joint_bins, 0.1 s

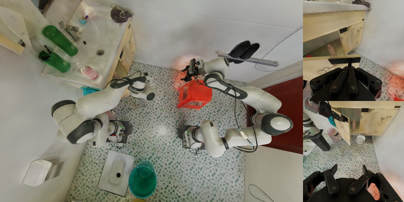R joints 101 -63 -85 -130 -36 135 -50, 533 -228 705, 9 65 -76, 99 -13 0, 89. L joints -87 -2 44 -136 73 126 -123, 499 169 690, 71 38 -60, 47 -88 0, 0. Camera 72 -1 1550, 23 5 -97, 7 -100 -3

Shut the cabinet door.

128 128 128 128 128 128 128 255 131 134 130 132 127 130 128 1
